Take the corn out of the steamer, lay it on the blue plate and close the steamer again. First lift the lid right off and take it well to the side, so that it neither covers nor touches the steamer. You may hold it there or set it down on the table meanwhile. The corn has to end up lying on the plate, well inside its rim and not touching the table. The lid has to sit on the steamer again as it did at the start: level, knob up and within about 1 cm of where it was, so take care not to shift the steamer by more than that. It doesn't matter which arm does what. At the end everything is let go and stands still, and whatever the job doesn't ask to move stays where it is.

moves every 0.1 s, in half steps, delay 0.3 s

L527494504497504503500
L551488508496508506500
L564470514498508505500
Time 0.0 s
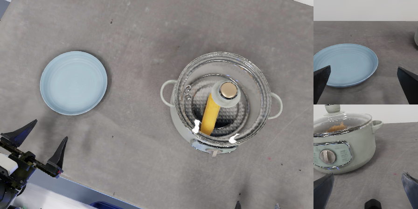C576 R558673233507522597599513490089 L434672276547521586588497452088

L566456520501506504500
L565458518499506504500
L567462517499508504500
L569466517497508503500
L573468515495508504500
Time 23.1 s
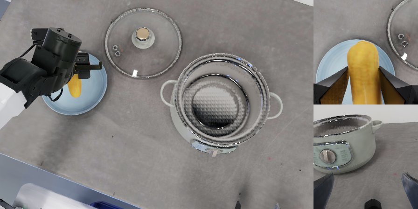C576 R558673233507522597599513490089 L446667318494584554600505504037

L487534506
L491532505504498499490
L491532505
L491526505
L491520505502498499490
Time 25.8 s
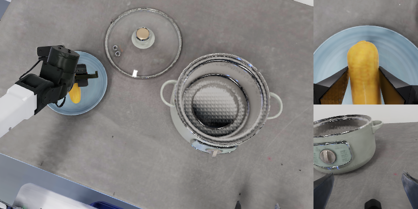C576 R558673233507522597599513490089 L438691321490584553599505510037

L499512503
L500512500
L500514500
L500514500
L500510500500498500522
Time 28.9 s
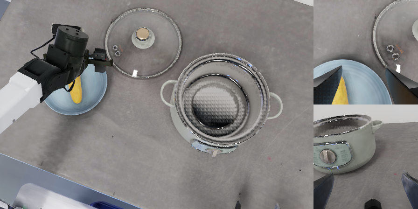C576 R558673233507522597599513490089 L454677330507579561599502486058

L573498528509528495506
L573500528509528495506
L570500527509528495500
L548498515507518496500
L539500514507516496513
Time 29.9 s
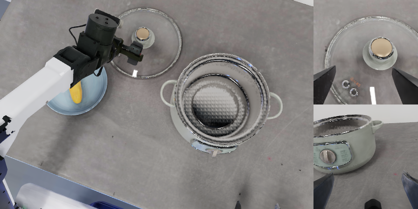C576 R558673233507522597599513490089 L478679341530572563590501456075

L526498508502508495500
L525498506502510495500
L525500504503510497500
L521500506503508497500
L516498503501506497500
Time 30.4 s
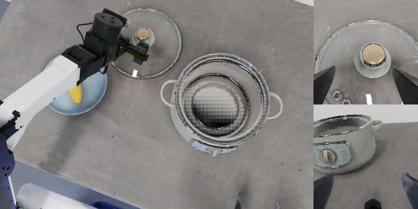C576 R558673233507522597599513490089 L483681343535570562587501451076

L511494502501506497500
L511494501
L508496499
L508496499
L508498499
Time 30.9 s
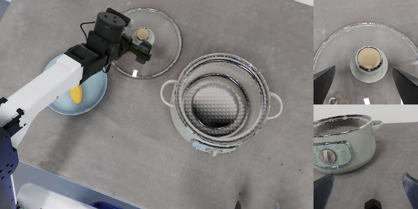C576 R558673233507522597599513490089 L485681344536570562586501449076

L508498499
L508498499
L508496499
L508496499
L506498500
L506496500
L504496501
L506498500
L506498500
L514510510
L522522520
L527530524501504497493
L527528524501504497493
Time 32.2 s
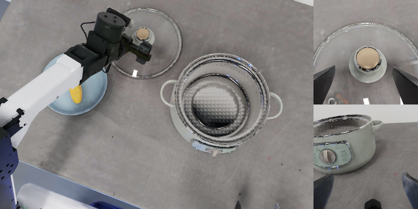C576 R558673233507522597599513490089 L485682344537570562586501448076

L525520523501504497493
L522516520
L514508510501502497460
L507504502499502498460
L506498500499502498460
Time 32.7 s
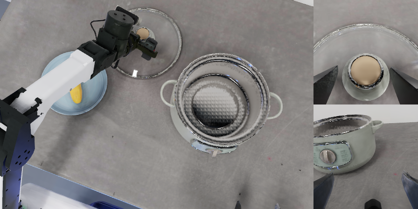C576 R558673233507522597599513490089 L490689350538569561585500448068

L504498501502502499460
L504498501500502500460
L504498501500502500460
L509450508507502496490
L514400516512502492490
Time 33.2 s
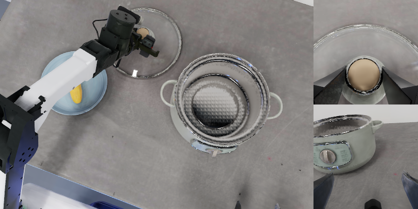C576 R558673233507522597599513490089 L491690351538569561585500447045

L513362514514502491490
L515328514515502488490
L521316506517504488490
L526328491514506491490
L545356464508512493490
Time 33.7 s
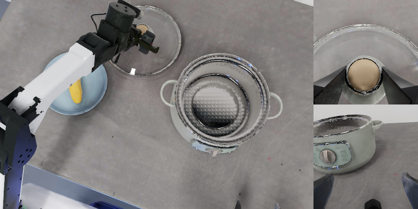C576 R558673233507522597599513490089 L491680351537571560585500447045

L557374445506516494490
L562408441506516494490
L562432445508516493490
L555444451508514493490
L538442470509510490490
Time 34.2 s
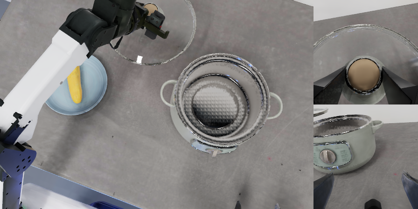C576 R558673233507522597599513490089 L500650342544569558580500440045

L543440471513510487490
L552446461513512489490
L558448455513514489490
L551450464511512488490
L547450465511512488490
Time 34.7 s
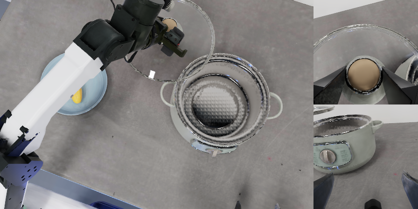C576 R558673233507522597599513490089 L509649332547571553575500434045

L550452462511512488490
L555452456511514488490
L547452465511512488490
L550452462510512486490
L554452460510512486490
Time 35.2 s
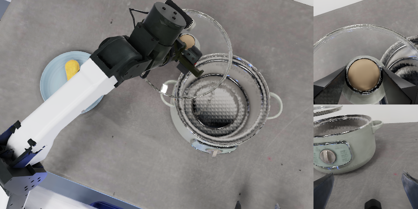C576 R558673233507522597599513490089 L520649321552570548568500426045

L561452456510514486490
L550454466508512487490
L548458462507512489490
L553460458507512489490
L558460455509512489490
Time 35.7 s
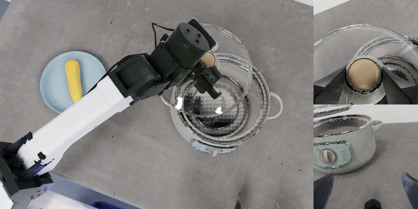C576 R558673233507522597599513490089 L530647310558570543560500420045

L548460462508512487490
L542474469506510487490
L540488476508508487490
L532486489508504487490
L520482497508502487490
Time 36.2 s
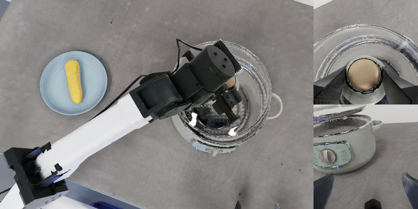C576 R558673233507522597599513490089 L540648298561570537551500414045

L518474504509502482490
L515476507509502482490
L516474509509500482490
L513464508507500485490
L512468504507500489490
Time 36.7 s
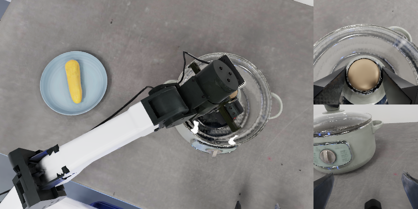C576 R558673233507522597599513490089 L543657296561571535550500413045

L510476503506502492490
L507480502504502492490
L505486502502502495490
L504490501
L502496499501500497490
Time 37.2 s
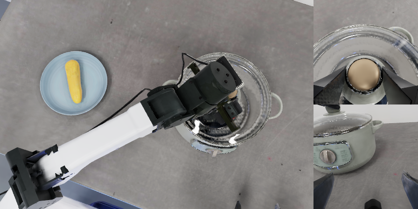C576 R558673233507522597599513490089 L543657296562570536550500413045

L502498499500500500490
L502496499500500500523
L502496499500502500523
L502496499499502498519
hold
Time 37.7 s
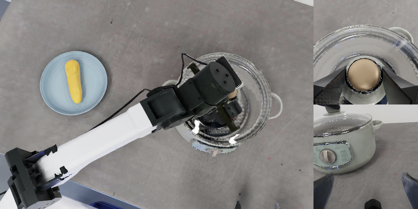C576 R558673233507522597599513490089 L543657296562569536550500413048

hold
hold
hold
hold
hold
hold
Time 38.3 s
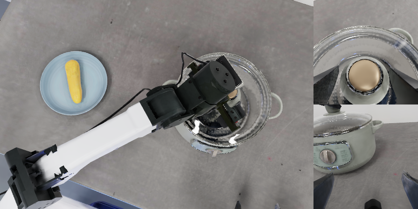C576 R558673233507522597599513490089 L543656296563569536550500413067

hold
L487486492
L471470484
L450450473503500497505
L437444464506500492505
L439448464509500489511
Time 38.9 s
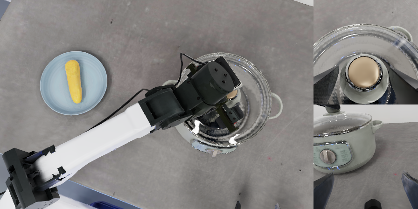C576 R558673233507522597599513490089 L542656295563570535549499413067

L449456469510500486509
L457468474508500487505
L474480486506500492500
L479480488504498492510
L476482487504498494509
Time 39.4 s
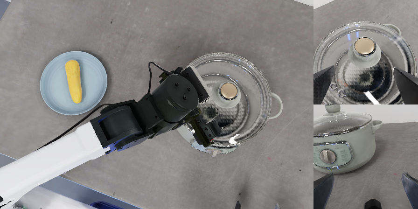C576 R558673233507522597599513490089 L526645286568563538549500413079

L476480487504500494505
L482482489504500492500
L485488493502498495500
L487488494502498495500
L487488494
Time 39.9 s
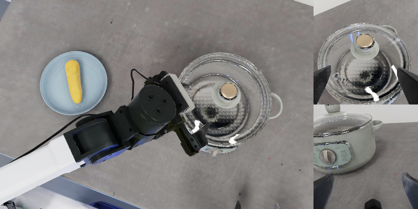C576 R558673233507522597599513490089 L521642283571559539549500413087

L487486494503500497500
L487486494
L492490496503498497500
L495494498
L497496499
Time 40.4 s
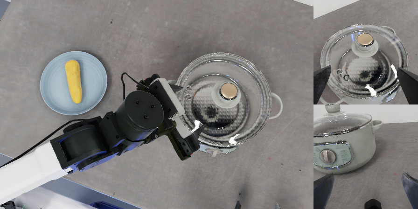C576 R558673233507522597599513490089 L518640282572556540549500413087

L498494501
L500494500
L498494501
L498494501
L498494501
L498494501
L498494501
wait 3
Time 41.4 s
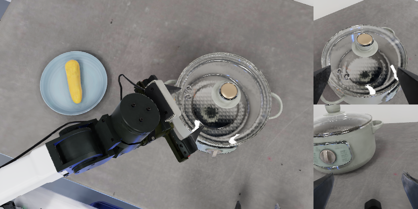C576 R558673233507522597599513490089 L517639281573555541549500413087

hold
hold
hold
hold
hold
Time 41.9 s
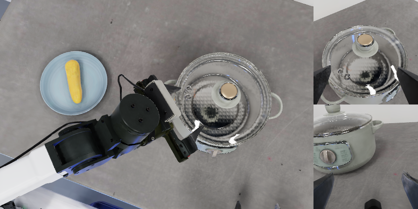C576 R558673233507522597599513490089 L517639281573555541549500413087

hold
hold
hold
hold
hold
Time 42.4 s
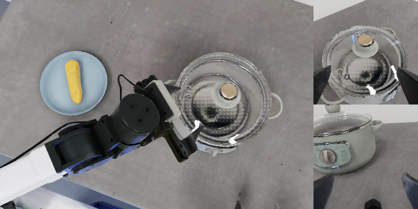C576 R558673233507522597599513490089 L517639281573555541549500413087

hold
hold
hold
hold
hold
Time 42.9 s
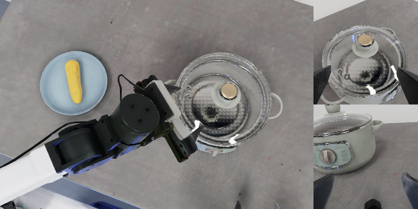C576 R558673233507522597599513490089 L517639281573555541549500413087

done
